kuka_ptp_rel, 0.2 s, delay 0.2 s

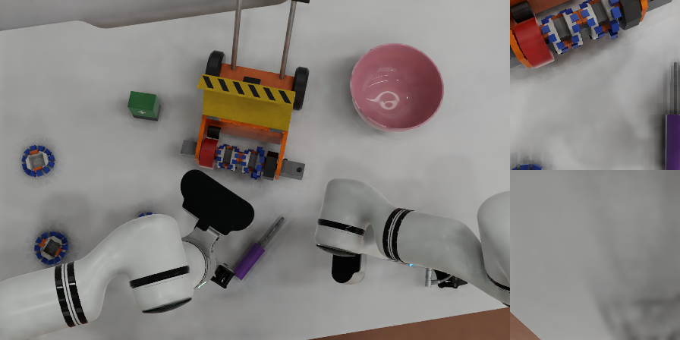R joints 51 115 -159 -50 48 95 -10, 201 -332 15, -18 -67 -71, 97 -26 0, 24. L joints -51 -104 146 95 -46 -77 -40, 260 59 64, 12 -10 -99, -69 -72 -1, 35. Camera 152 9 975, 25 -4 -97, -15 -99 0

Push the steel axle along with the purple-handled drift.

R: PTP_REL {A1 0.55, A2 -0.20, A3 0.56, A4 -0.91, A5 0.19, A6 1.14, A7 0.27}
R: GRIP(24.0)
L: PTP_REL {A1 -1.75, A2 -2.77, A3 0.09, A4 -3.94, A5 -0.34, A6 0.38, A7 1.02}
L: GRIP(34.5)
